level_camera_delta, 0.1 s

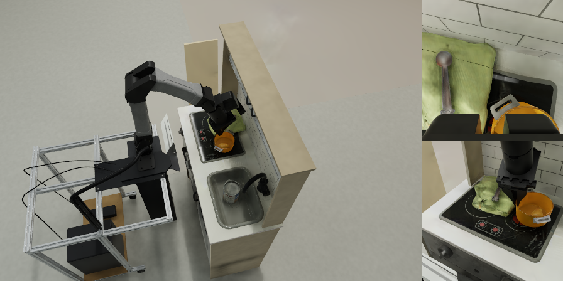R 40 1085 786, 37 91 17, 43 -1 -90, 2. Camera 1135, 0 82 57, 100 0 0

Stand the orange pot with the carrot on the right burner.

R490510500500500503498
